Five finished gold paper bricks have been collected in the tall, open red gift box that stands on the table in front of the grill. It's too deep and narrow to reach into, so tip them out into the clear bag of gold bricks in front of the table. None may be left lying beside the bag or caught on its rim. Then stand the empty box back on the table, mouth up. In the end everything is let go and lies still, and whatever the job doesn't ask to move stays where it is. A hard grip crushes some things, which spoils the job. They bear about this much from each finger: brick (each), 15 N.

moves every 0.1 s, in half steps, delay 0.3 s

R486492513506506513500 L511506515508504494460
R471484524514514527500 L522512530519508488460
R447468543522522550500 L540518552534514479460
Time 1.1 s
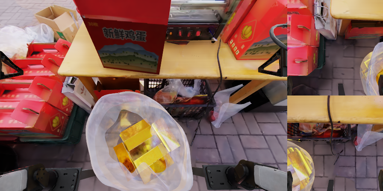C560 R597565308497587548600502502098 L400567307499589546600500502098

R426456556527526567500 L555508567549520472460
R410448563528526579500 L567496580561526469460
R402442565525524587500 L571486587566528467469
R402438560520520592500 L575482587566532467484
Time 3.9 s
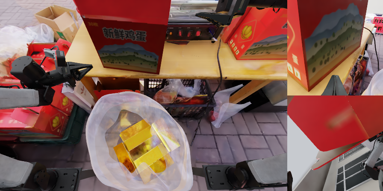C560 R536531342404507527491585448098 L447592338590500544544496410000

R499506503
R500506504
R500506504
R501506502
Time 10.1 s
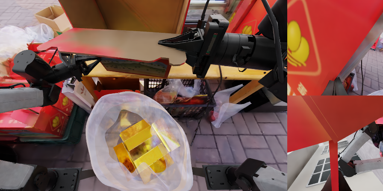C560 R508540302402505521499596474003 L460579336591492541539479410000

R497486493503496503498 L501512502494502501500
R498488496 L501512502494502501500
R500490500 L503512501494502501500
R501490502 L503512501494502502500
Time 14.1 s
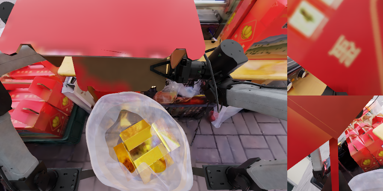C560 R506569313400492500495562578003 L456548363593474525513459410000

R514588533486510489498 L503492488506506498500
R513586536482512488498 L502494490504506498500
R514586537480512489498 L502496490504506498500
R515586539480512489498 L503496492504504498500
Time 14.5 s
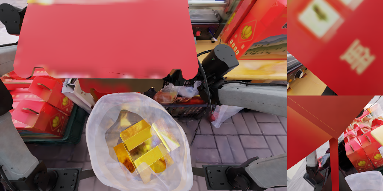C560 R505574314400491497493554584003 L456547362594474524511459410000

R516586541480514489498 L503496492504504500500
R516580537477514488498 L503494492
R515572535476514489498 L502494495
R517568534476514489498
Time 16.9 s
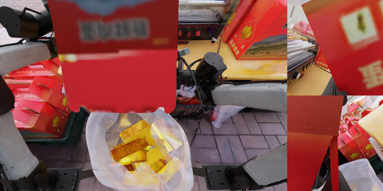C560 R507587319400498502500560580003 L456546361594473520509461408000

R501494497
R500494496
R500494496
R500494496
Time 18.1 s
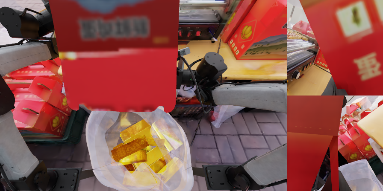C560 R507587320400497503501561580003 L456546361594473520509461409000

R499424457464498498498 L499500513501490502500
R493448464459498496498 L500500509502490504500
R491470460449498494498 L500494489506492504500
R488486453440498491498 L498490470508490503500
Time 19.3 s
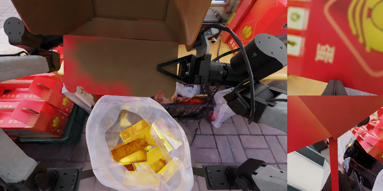C560 R509555300401492507498583555003 L457558355593480529517454413000

R489462464428492490498 L501516436520482511500
R487460471429492492498 L501520436521480513500
R488466488431492491498 L501518447527482517500
R487470499433490492498 L502518455530482520500
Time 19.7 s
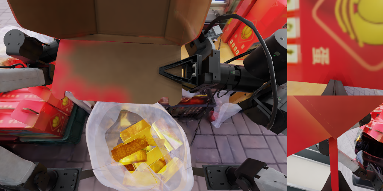C560 R509549293401495509498595531003 L457567346592484535525454415000

R487470521438490492498 L502512471535482520500
R487472541440490493498 L502516480533480521500
R488482562447490494498 L501518493534482522500
R489490570452488495498 L502520499533486525500
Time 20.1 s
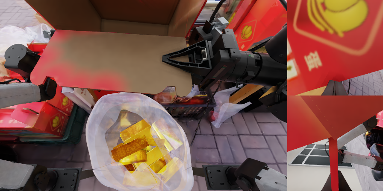C560 R510540293401497512498600504003 L458574337590489541534460415000

R488500549463484496498 L499506503530490520500
R488504549468482496498 L497500512528492519500
R490504552475482498498 L497498519528494519500
R489500544480480500498 L498494520524494516500
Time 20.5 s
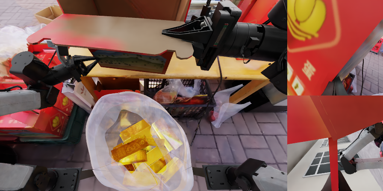C560 R510535305401500517497598481003 L459581336588494547544473415000

R489500550485482500498 L500494530523496514500
R490498557485482500498 L502492540521498513500
R488494549489482500498 L502490540520498511500
R488500549492482501498 L503494542517500510500
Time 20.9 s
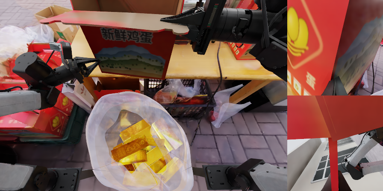C560 R510536315401502517497595470003 L458584337586498550549483415000

R490506542494482501498 L502500540515502509500
R490506542496484502498 L503500542515502509500
R490504528498484501498 L501496532511502506500
R491512515500484500498 L501502523511502504500
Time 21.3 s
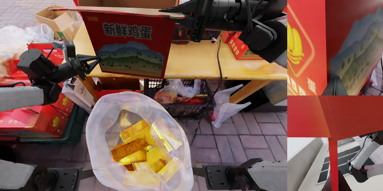C560 R509536326401503517497593464003 L458585342585499552552491415000

R492514506501484502498 L502504519510502502500
R491520504503484501498 L501506517510502502500
R491524504503484501498 L501502517512504502500
R491528504503486501498 L500496515515504500500
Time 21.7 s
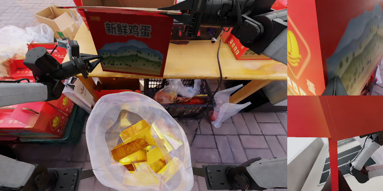C560 R509538331401504516497592461003 L458588346585501552552493415000

R491532504503486501498 L502492514517504499500
R491536504503486501498 L501488513518504501500
R492536506501486502498 L501486513518504501500
R492536506500486500498 L500482511518504501500
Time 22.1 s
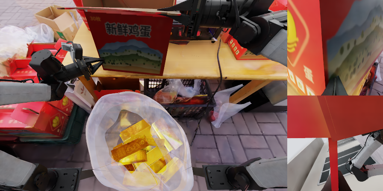C560 R509539332401503516497592462003 L458593347585504553553491416000

R491534504497486499498 L500480511517504499500
R491534504495486498498 L500476509517504499500
R491532504495486498498 L501474508517504499500
R491532504495486498498 L501474508517504499500
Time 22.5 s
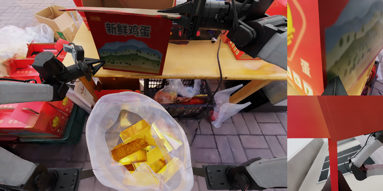C560 R509540332401502515496593464003 L459595348585504553553491416000

R491532504495488498498 L501474508517504499500
R492530501495488498498 L501474506515504500500
R492528501492492497498 L500476504513504499500
R496524500492494497498 L500482500509504500500
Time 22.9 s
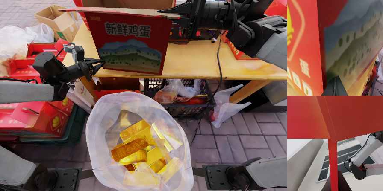C560 R509540333401501514496594465003 L459595348585503553553493415000

R496520502492498497498 L501492497
R499516503492500497498
R500514504490502498498
R500514504492502497498
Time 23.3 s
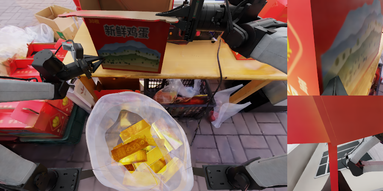C560 R509542332400501509498594466003 L459592349585500552552498415000

R500514504492502497498
R500512504492502497498
R498512505492502497498
R499512507492502497498
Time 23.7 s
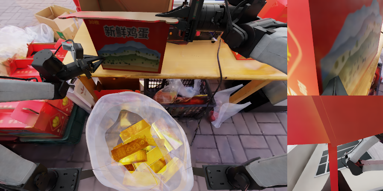C560 R508542332400501509498594466003 L459592349586499552552498414000

R499510507493502499498
R499510507495502498498
R499508507495504498498
R499508507495502498498
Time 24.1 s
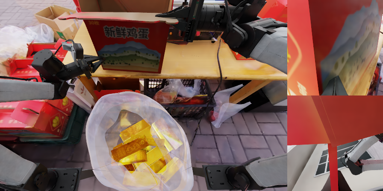C560 R508542332400501508498594466003 L459592349586499551551499414000

R500508504
R500508504
R500508504
R500508504
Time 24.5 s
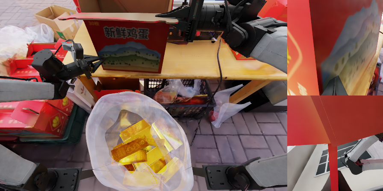C560 R508542332400502508499594465003 L459592349586499551551499414000

R500508504
R500508504
R500508504
R499508503
R500508504
R499508503
R499508503497502499538
R499508503497502499538
R500498500503502501525
R505460487518500507500
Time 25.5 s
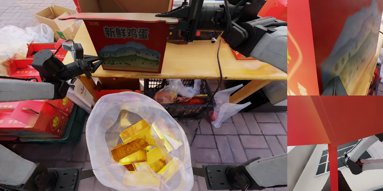C560 R508543332400503508499593463009 L459592349586500551551498414000

R506444480524498509500
R505446481524498509500
R532448479523498508535 L485492487
R562452482520498506535 L471484473
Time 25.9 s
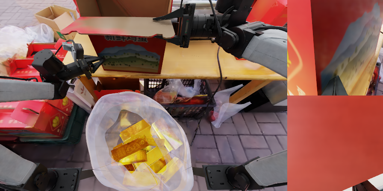C560 R508551335401507509502588453040 L459592349586500551551498414000

R590466481515506504518 L453474457
R604482479511510504500 L445464439
R593492464510518502500 L449462433
R580488454510524502500 L456470434499506498500
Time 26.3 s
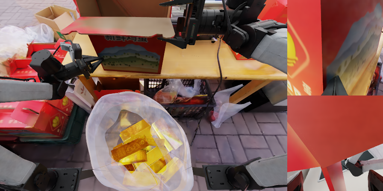C560 R513546333401504512499591458074 L456592348585500553553497415000

R565484448509528500500 L465482439497508499500
R558482453509536500500 L469488444495508498500
R539486479507528501500 L484494457493508499500
R522498499502518499500 L497500468493508499500
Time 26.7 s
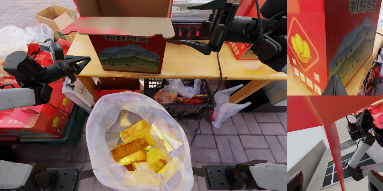C560 R528546327403504523494591459074 L446585341584499554554500416000

R510506518497510499500 L506506478493508499500
R507514521497506499500 L505510482492506497500
R505512517497504499500 L505508482495504498500
R505514517 L504508485495504498500
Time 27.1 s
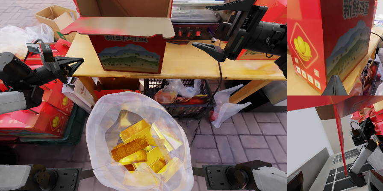C560 R534542321406502533489593465074 L443582337585498553553501415000

R505512515 L503502488
R501510513 L503496492
R501506506 L502496495
hold
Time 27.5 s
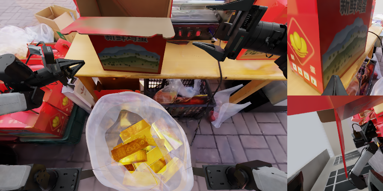C560 R534543322406502535489593465074 L443584336585499552552499415000

hold
hold
hold
hold
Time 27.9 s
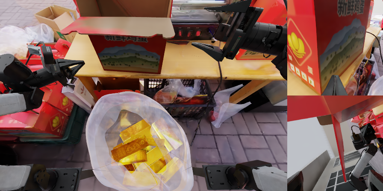C560 R534544323407503536489593464074 L443584335586499551551498414000

hold
hold
hold
hold
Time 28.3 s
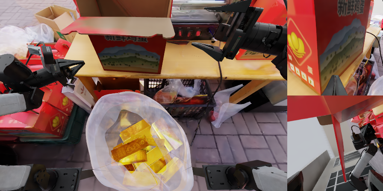C560 R534544323407503536489593464074 L443584335586499551551498414000

hold
hold
hold
hold
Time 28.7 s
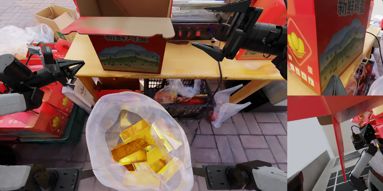C560 R534544323407503536489593464074 L443584335586499551551498414000

hold
hold
hold
hold
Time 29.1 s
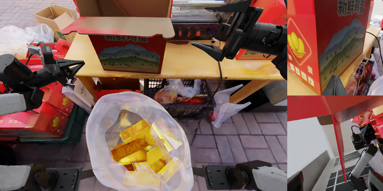C560 R534544323407503536489593464074 L443584335586499551551498414000

done
